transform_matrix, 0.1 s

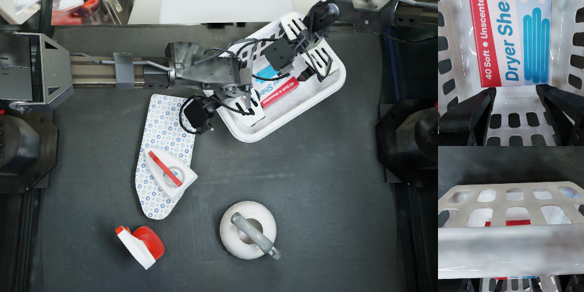R -100 60 40, -11 16 -98, -85 -52 0, 50. L -174 175 42, 11 -20 -97, -84 -54 1, 49. Camera 146 5 773, -19 0 -98, 1 100 -1
right matrix: 0.513 -0.852 -0.105 -0.100 -0.836 -0.524 0.165 0.060 -0.195 0.003 -0.981 0.040; gripper: 0.050
left matrix: 0.526 -0.843 0.113 -0.174 -0.819 -0.538 -0.198 0.175 0.227 0.012 -0.974 0.042; gripper: 0.049

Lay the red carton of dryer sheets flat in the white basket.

right matrix: 0.515 -0.851 -0.106 -0.098 -0.835 -0.525 0.162 0.054 -0.194 0.005 -0.981 0.060
left matrix: 0.521 -0.845 0.124 -0.168 -0.820 -0.535 -0.203 0.176 0.238 0.004 -0.971 0.042; gripper: 0.050
